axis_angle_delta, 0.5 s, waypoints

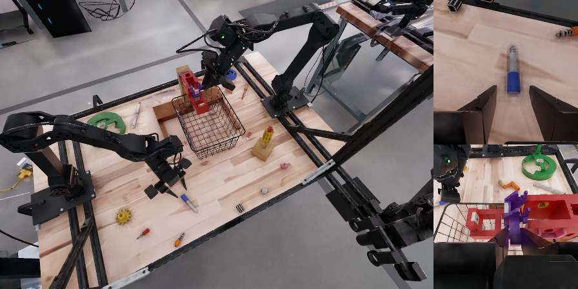R 62 -114 239, 3 70 -71, 100 -4 1, 11. L -187 115 42, -62 -21 -75, -30 95 -1, 36. Camera -445 102 774, 44 -23 -87, -46 -89 1

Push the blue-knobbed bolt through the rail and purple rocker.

right position: 0.0 0.0 0.0; rotation: 0.02 -0.80 -0.61 0.1; gripper: 0.0
left position: -2.0 -0.5 -2.8; rotation: 0.06 0.83 -0.55 0.5; gripper: 3.7
